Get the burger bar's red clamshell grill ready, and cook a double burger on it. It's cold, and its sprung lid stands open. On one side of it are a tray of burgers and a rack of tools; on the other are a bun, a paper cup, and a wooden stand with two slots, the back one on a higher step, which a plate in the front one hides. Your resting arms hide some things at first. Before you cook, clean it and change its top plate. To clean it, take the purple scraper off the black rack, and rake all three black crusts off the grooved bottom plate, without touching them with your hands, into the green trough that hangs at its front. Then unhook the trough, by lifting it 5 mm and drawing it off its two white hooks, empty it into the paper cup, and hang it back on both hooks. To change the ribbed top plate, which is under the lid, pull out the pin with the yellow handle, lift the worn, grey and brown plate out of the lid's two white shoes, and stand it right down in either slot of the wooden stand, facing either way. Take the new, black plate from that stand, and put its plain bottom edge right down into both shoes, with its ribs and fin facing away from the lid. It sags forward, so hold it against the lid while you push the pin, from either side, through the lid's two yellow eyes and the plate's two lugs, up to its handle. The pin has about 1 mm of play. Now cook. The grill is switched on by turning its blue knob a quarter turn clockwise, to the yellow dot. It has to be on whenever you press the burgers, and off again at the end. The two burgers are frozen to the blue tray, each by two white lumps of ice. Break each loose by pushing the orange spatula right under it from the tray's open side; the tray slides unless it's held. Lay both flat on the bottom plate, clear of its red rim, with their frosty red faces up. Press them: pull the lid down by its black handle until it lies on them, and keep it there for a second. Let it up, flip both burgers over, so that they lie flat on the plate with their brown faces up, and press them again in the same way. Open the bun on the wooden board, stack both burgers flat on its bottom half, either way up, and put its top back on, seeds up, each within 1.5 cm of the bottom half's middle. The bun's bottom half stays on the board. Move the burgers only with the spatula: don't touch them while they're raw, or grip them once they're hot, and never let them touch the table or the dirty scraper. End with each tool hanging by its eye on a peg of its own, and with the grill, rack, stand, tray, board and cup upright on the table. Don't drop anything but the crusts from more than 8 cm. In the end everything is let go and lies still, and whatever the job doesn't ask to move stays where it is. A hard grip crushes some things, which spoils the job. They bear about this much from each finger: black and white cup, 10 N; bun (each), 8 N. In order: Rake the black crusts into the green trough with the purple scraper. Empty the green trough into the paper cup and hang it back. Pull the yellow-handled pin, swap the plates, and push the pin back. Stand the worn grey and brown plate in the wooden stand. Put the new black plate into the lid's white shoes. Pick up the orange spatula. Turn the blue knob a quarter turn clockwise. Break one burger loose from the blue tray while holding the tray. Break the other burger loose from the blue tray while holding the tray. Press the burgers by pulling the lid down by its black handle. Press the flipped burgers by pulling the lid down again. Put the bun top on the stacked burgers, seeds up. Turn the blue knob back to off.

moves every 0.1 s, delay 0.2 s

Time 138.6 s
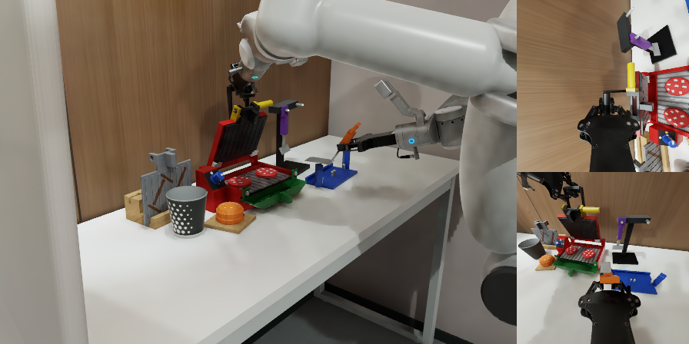C519 R552585550415529544547501588016e668531561 L489549555477542588536587467016e513506419

L526516477502501502500
L525517477501501502500
L524521478501500502500
L523523480502500502500
